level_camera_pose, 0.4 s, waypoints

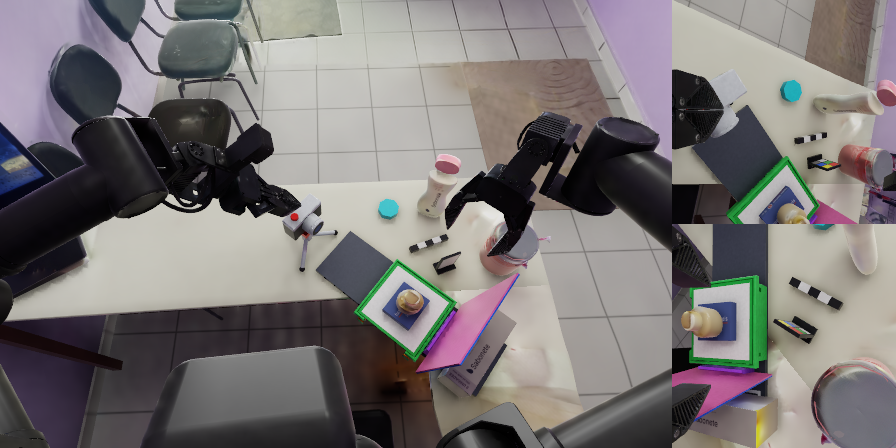R 256 707 319, -22 94 -27, 77 0 -63, 84. L -88 708 394, 62 77 15, 25 -1 -97, 0. Camera 919, 0 89 45, 100 0 0
R564677330478594473577500437084 L478677349562577515525499403000

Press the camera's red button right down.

L479675349562577515524500403000
